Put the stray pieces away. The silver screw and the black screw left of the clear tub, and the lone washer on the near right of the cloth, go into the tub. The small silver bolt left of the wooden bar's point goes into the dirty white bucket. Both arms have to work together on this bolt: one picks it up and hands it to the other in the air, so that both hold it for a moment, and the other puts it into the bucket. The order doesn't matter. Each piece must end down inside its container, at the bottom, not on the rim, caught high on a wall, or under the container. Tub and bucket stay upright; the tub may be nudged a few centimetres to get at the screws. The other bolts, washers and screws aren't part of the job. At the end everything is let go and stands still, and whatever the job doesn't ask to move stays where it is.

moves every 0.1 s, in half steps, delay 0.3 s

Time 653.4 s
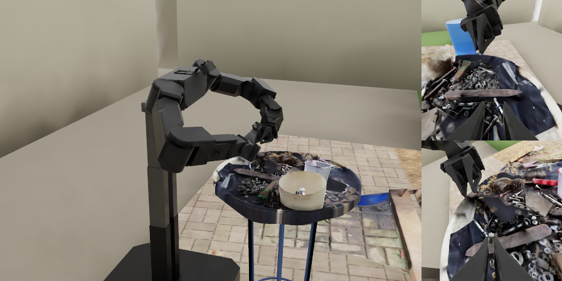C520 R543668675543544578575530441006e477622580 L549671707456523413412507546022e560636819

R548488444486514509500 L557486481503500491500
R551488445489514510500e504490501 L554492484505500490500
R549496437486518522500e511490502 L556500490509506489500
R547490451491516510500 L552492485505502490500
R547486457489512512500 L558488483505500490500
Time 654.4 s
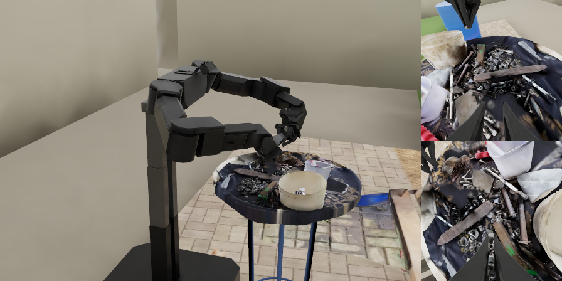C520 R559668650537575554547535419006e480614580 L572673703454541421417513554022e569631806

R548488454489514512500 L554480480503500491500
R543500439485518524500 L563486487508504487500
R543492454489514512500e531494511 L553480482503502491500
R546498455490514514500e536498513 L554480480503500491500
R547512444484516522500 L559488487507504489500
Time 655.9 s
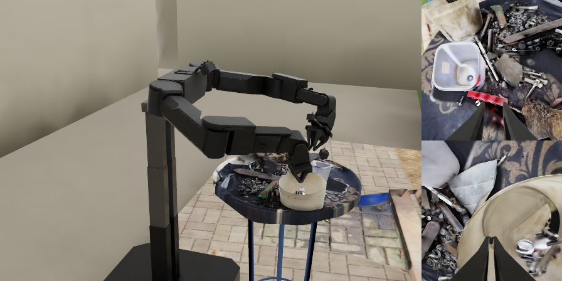C520 R581682633518594530517527405006e503615589 L604676698457564437428517567022e580619777

R504512499500502500508 L571492485514504485500
R507502496 L568498483512502485500
R506500494 L568502482511500484500
R500482487 L547514478510498486500
R496462480 L527526474508496491500
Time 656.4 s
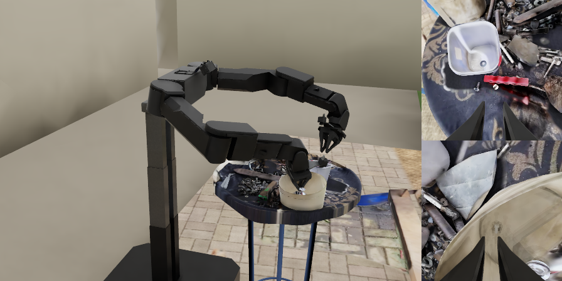C520 R581689634516594529517526405015e504619590 L617678695458573446435517574022e581611756

R494436477 L508534478505498496500
R495414472 L494544483
R499424473500502494500 L491526486
R497432478 L492516484
R490438482 L490516476
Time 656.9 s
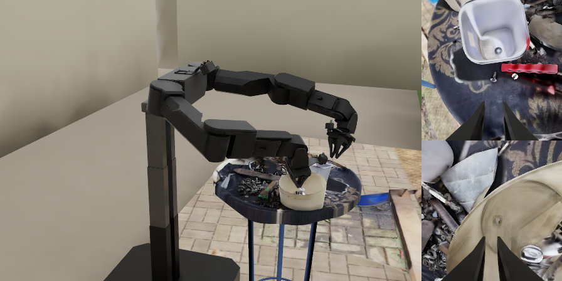C520 R579683632514595529517526405014e503617589 L624683690464580451437517576022e577614735

R494432481 L483522474
R499450485 L487514479
R498462488 L490506482
R494466489 L492506482
R497458486 L489508480
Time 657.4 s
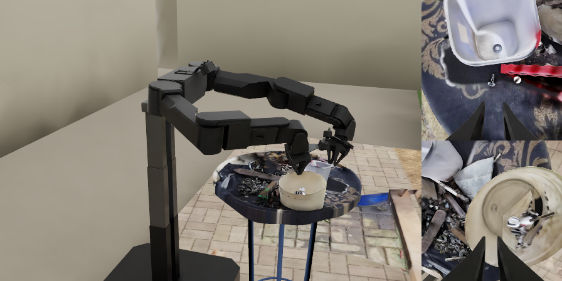C520 R578670628516595529516526405014e498610587 L623689687465581452437517576022e576618733

R498460488 L490508484
R497466491 L493506485
R497470492e492468501 L492504484
R499470492e492466501 L493504485
R497474484 L493504485
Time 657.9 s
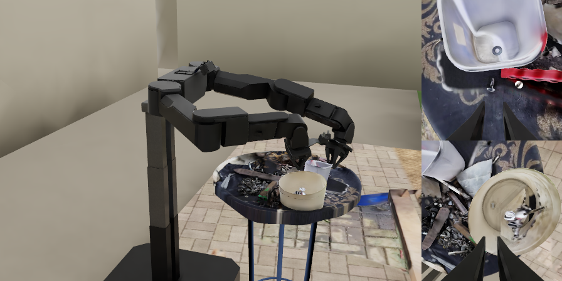C520 R577664626516595528516526405014e496607586 L621691686464581453437517576022e576619732

R494484487 L493504485
R492490490 L493502485
R495490491 L494498487
R496492493 L496496489
R496492495 L495496491
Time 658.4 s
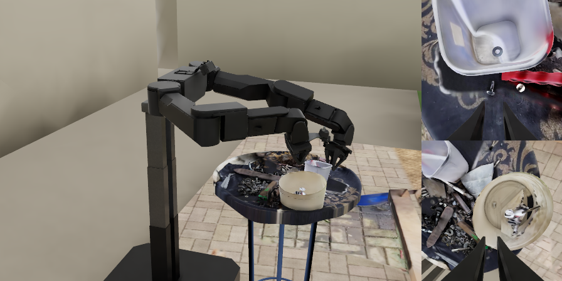C520 R577660625517594529516526405014e495604586 L621693685464581453437517576022e575620731

R496492495 L497498492
R496492495 L498496494
R498494494
R499498496
hold
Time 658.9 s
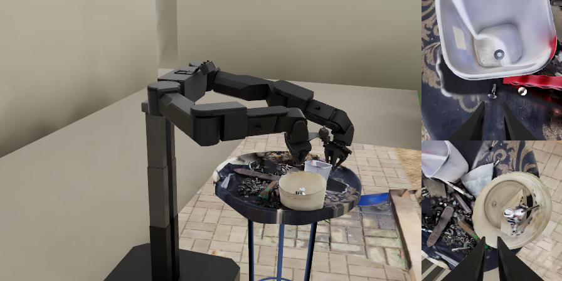C520 R577659625517594529516526405014e494603586 L620692684464580451437517575022e575620731

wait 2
L499508498
L498514494
L495520491
L496518493
L499514496
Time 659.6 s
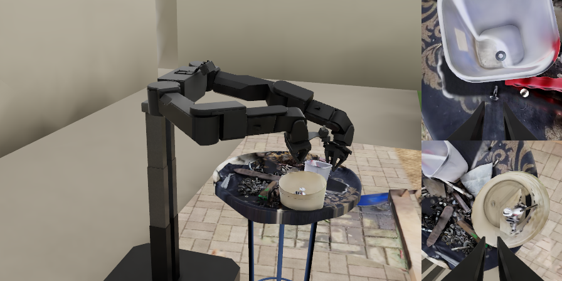C520 R577659625518594529516526405014e494603586 L620693683464579451437518575022e575621730

L500510500
L497510499
L491508492
L491506492
L491504492
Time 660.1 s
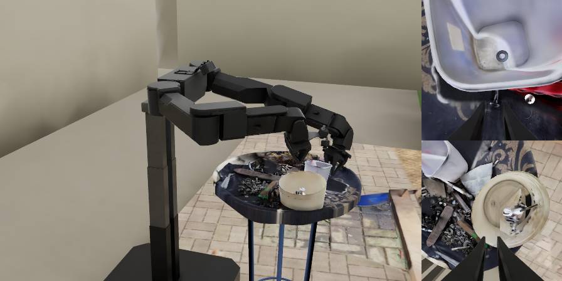C520 R576659625518594529516526405014e494603586 L620696681465580452437518575022e572624725

L494502494
L496500495
hold
hold
hold
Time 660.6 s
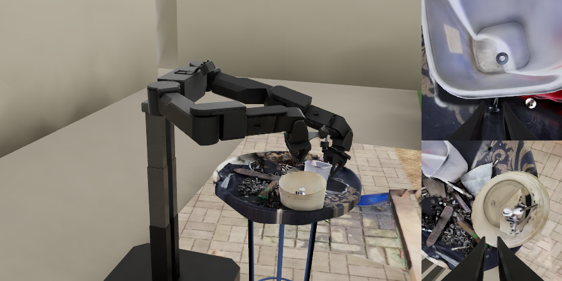C520 R576659625518594529516526405014e494603586 L619697681464580451437518575022e572625724

L497504499
L500508500
L498512501
L501514502
L499514503
L497514505
L497514505
L497514505
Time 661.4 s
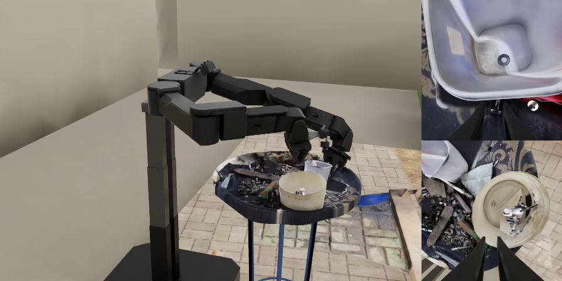C520 R577659625517594529516526405014e494603586 L619697680464579450436519575022e571626722

L496514506
L496514506
L496514506
L496514508
L496508506
L496504506
L497504505502502499495
L498504507502502499495
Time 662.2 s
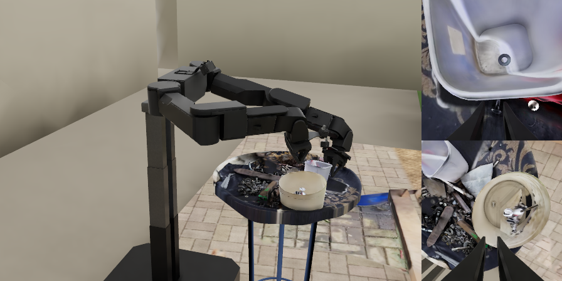C520 R577659625517594529516526405014e494603586 L619697680464579450436519575022e570626721

L497502503502502499493
L497502503500502500493e499502498
L497502503498502501493e496508493
L500504506502498499495
L501502504502500499495
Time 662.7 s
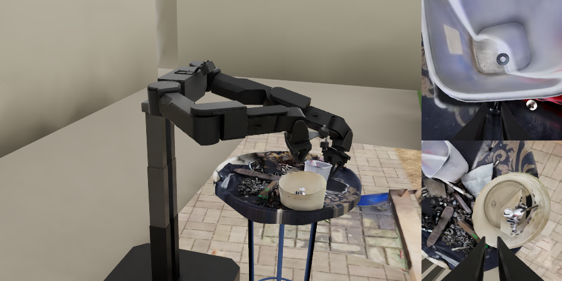C520 R577659625517594529516526405014e494603586 L619697680464580451437518575015e571626722

L499502504502500499495
L499502504501500502495
L499502503500500500506
L499502504
hold
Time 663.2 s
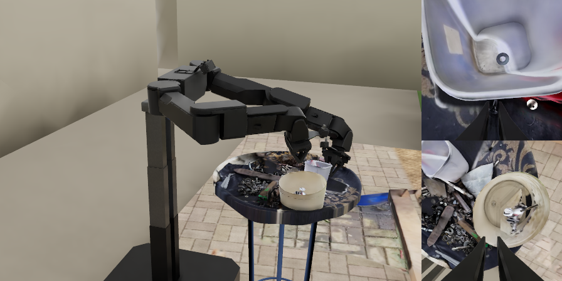C520 R577658625517594529516526405014e494602586 L619697680464579451437519575011e570626722

Le499504496
L497502503e494510489
L501502504
hold
R499504503
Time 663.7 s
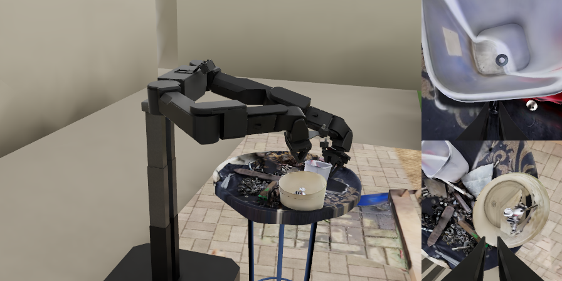C520 R577658625518594529516526405014e494602586 L619697680464579450438519576011e571625723

R498504501
hold
hold
hold
hold
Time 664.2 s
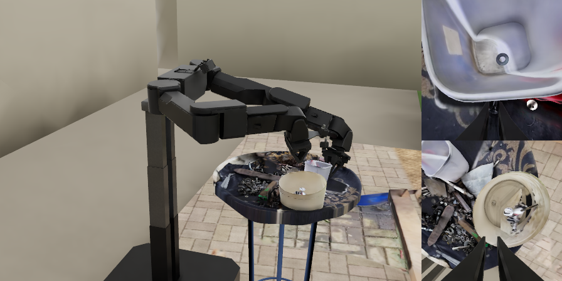C520 R576658625517594529516526405014e494602586 L619697680465580451437519576011e570625722

L502494506
L506488511
L512472517
L519456525
L530438532e525454544
L530428534e517458530
L543410545511504490500
R498496501 L539380527498496494500
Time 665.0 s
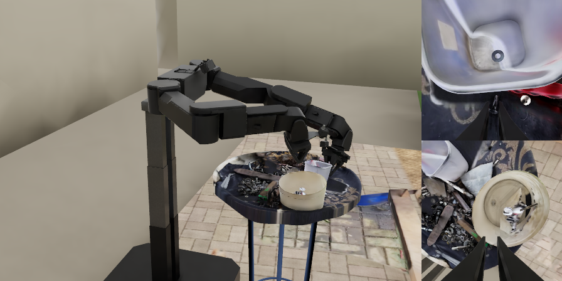C520 R576658624517594529516526405014e494602586 L618696682463578450436517575011e573623726

R501492502 L519388506510496486500e524406570
R503494501 L492408482518492483500
R503494501 L452432438511498490500
R503496501 L443450431517500488500
R501496502 L449450429515496487500
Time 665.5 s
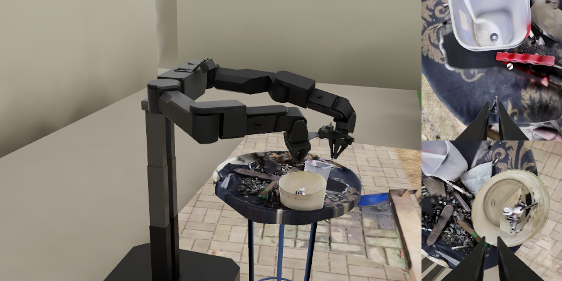C520 R576658625517594529516526405014e494601586 L625682693471588461432510573011e577611736

R501496502 L451452428513494487500
R500494500 L442470420509492491500e493490473
R500496500 L461502452530488482500
R500496500 L473530477528490484500
R502496499 L482552485522500484500
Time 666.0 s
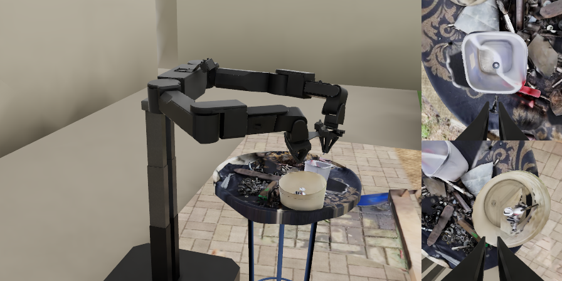C520 R576658625517594529516526405014e494601586 L613672681482595474428505569011e579608744

R500496500 L483526474504500494500
L487534479
L487556481
L490548482
L494520481
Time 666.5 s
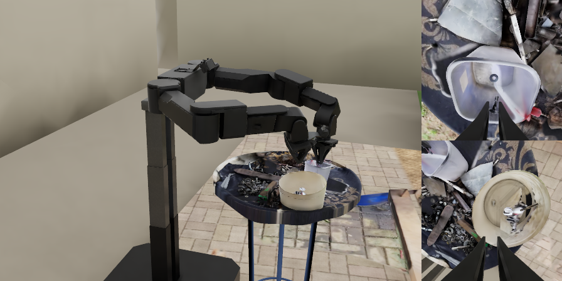C520 R576658625517594529516526405014e494601586 L607682674493599492423500564011e577609735

L507498483
L510490486495498497514
L506490487496498499510
L504490488497500499505
L506488487e496486489
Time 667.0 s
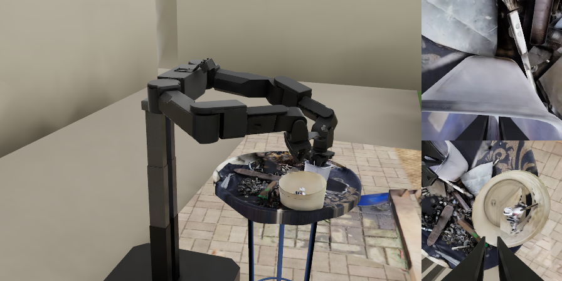C520 R576658625517594529516526405014e494601586 L604693674492599492424499565013e576615733

L506488485
L507486489
L508484493
L505488496
L506466500
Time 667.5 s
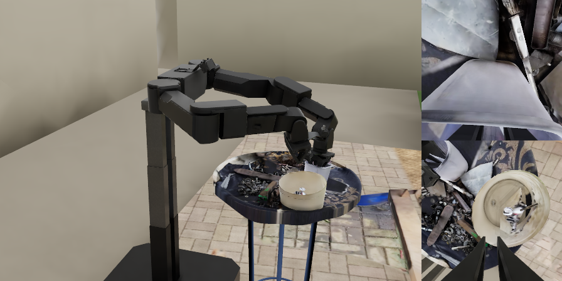C520 R576658625517594529516526405014e494601586 L604693673491599492424499565020e576615732

L507442502
L518406509497500499500
L522388516496502499500
L542414543491508505500
L551448559485514513500
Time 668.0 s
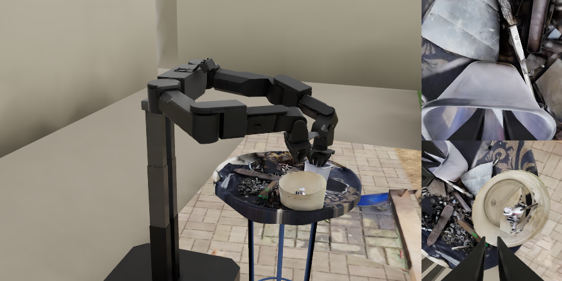C520 R576658625517594529516526405014e494601586 L603687671489599491424498565020e576613732

L535470528480496517500
L530482534486504515500
L542488543480516517500
L539490552480522522500e483476461
L552504580494524513500e486510465
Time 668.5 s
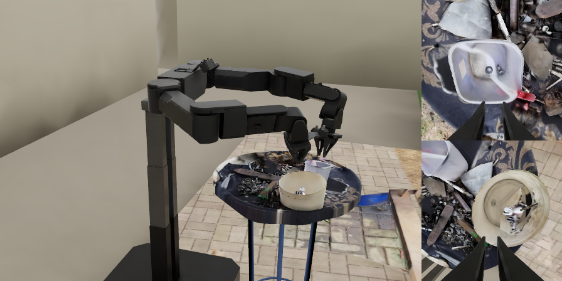C520 R576658625517594529516526405014e494601586 L610675680480597484430497571020e576605735

L539528567494516515500
L530544545489512516500
L498576524497506511500
L484574510504502505500
L480558492
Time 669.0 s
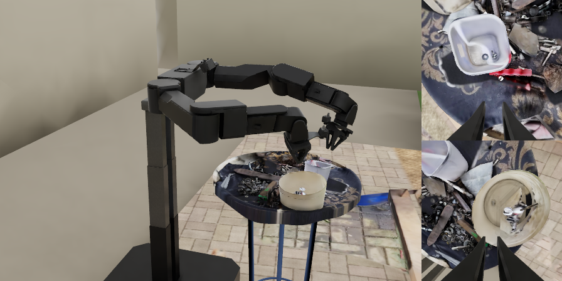C520 R576658625517594529516526405014e494601586 L620674691460587470444503583020e574604729

L481528487
L481524487497502505500e508520516
L477528487497502505500e509522520
L466534475487498513500
L480534503502504506500
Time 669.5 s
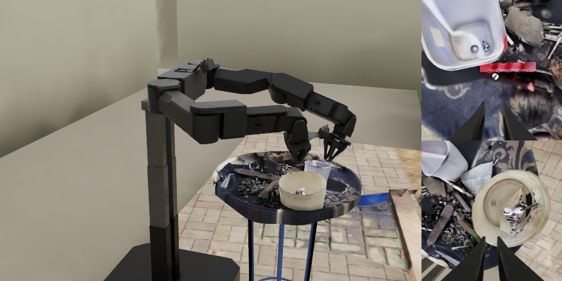C520 R576659625517594529516526405014e494602586 L619685694459588474446500584020e573613727

L489526504
L491522503e506516517
L491524503e508516518
L481522487492498507500
L488522502
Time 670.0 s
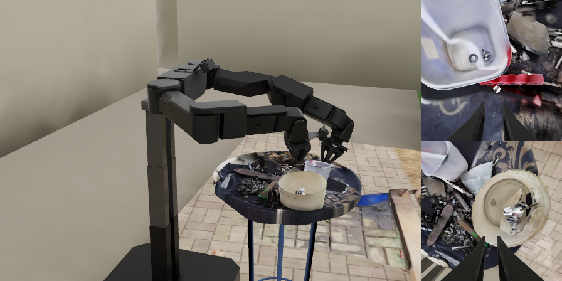C520 R576659625517594529516526405014e494602586 L615689690456585471446501584020e574615728

L489514504
L494512508
L495510510
L497510509
L494510508
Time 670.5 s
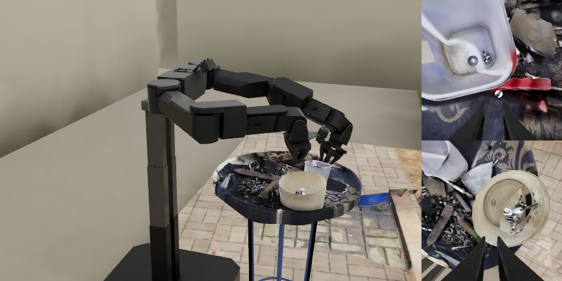C520 R576658625517594529516526405014e494601586 L614692688457586472447501585020e575617729

L496510508
L497506503
L498504501
hold
hold
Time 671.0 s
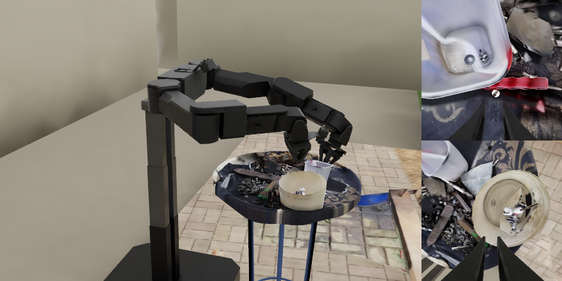C520 R576658625517594529516526405014e494601586 L614692689456585471446501584020e575617731

L495508497
L491512497
L489512497
L491512499
L492512496
L492512496
L492512494
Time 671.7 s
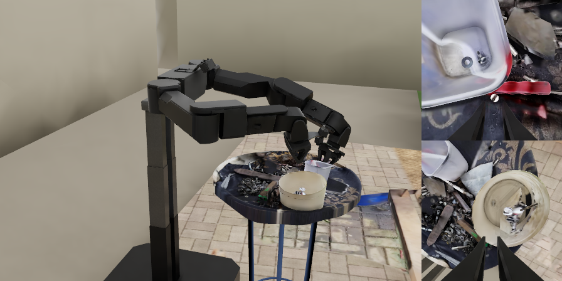C520 R576658625517594529516526405014e494601586 L612694689456585471447501585020e575618732

L495508497
L497504499
hold
hold
hold
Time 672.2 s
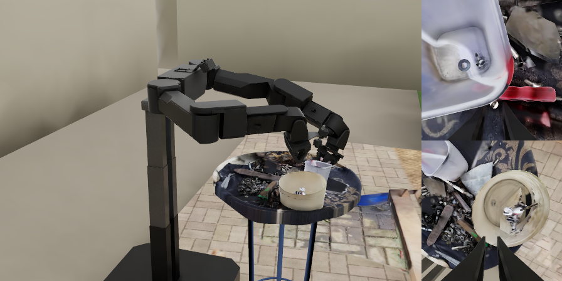C520 R576658625517594529516526405014e494601586 L611696688456585471447501585020e576619732

L500504500
L497508499
L497512499
L497514499
L500512500
L500508500
L502504499
L501504497
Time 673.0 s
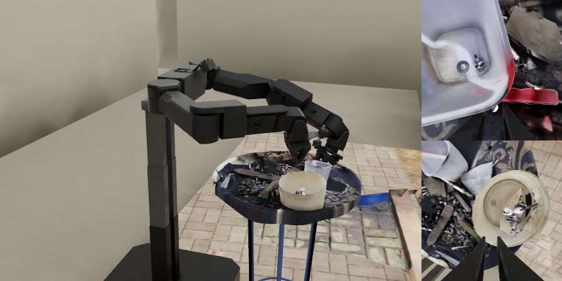C520 R576658625517594529516526405014e494601586 L610697688455585471446501584020e576619732

L499504498
L501504497
L501504497
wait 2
L497504497
L497502497
L497502497
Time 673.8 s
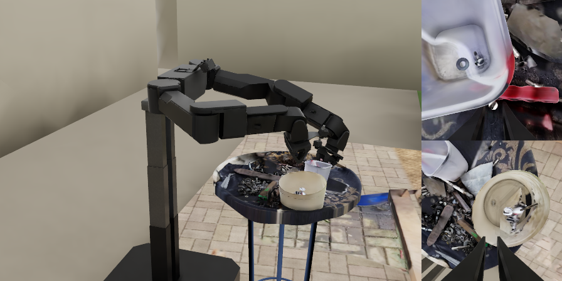C520 R576658625517594529516526405014e494601586 L611698688456584470445501584020e575620732

L497504497
L496502495
L494498494
L494498496
L494500496
L495500497
L496500499
L495500497
L495500497
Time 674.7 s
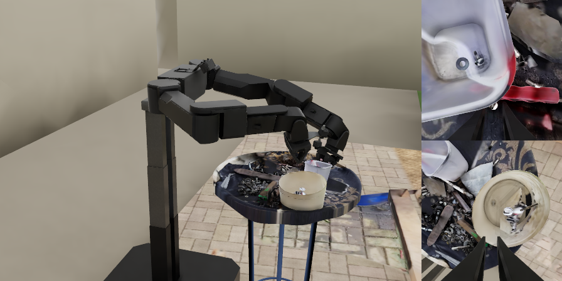C520 R576658625517594529516526405014e494601586 L611698688457585471445500584020e575620732

L495500497
L495500497
L496496499
L496492499
L497492497
L496492495
L500492500
L500494500
L500492500
L502492499
L499494498
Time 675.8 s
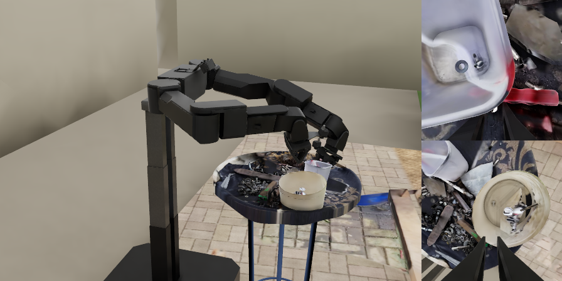C520 R576658625517594529516526405014e494601586 L610698688456585472446500584020e575619732

L503498501
L503498503
L506500504
L503500503
L503502503
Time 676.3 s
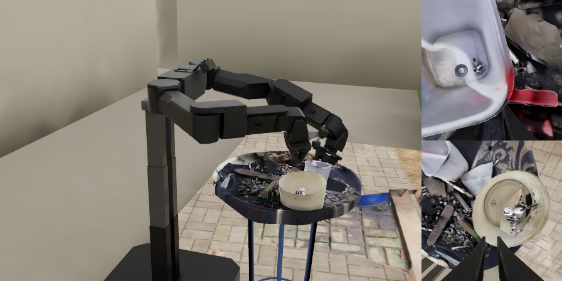C520 R576658625517594529516526405014e494601586 L609698687455585472447500585020e576619732

hold
hold
hold
hold
L500504500
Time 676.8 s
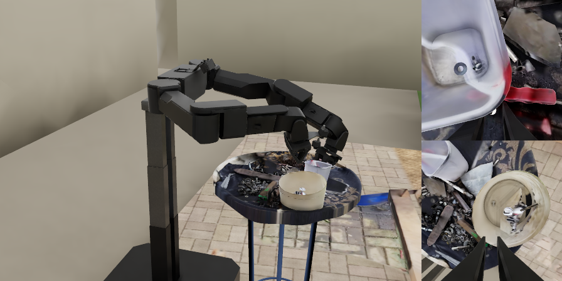C520 R576658625517594529516526405014e494601586 L609698688455585471446500584020e576619733

L502508499
L502508499
L502508499
L502506499
L499504498
L499506498
L499506496
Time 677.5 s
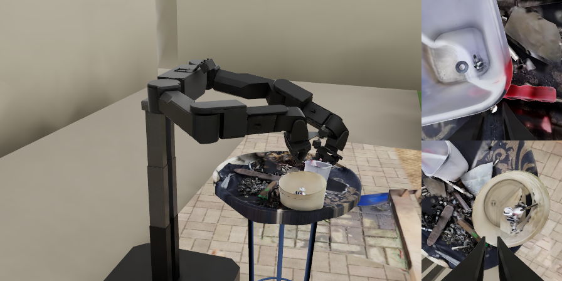C520 R576658625517594529516526405014e494601586 L610697688455584470446501584020e576619733

L499504496
L500506500
L497506499
L497504499
L497504499
L497504497
L497504497
L497504499
L497504499
L500504500
L497504499
L500504500
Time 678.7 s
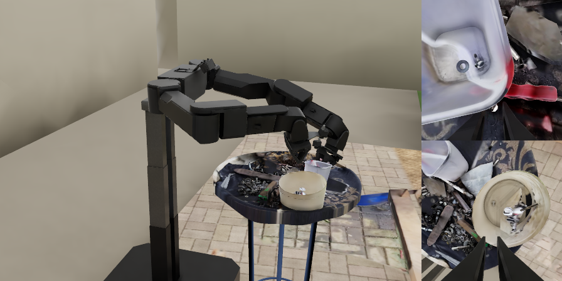C520 R576658625517594529516526405014e494601586 L610697688456585470446501584020e576619733

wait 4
L500504500
L501506502
L501504502502498499495
L501504502502498499495
L500502500500500500493
L501502497498500501493
L501504497500500500494
L500504500500500500495
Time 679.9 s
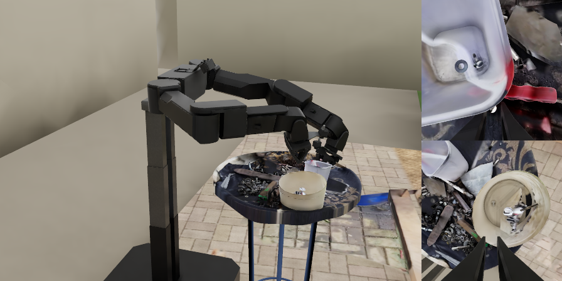C520 R576658625517594529516526405014e494601586 L610698688456585471445500584015e575620732

L498504501500500500495
L498502501500500500495
L499504503500500500495
L499502503498502501506
hold
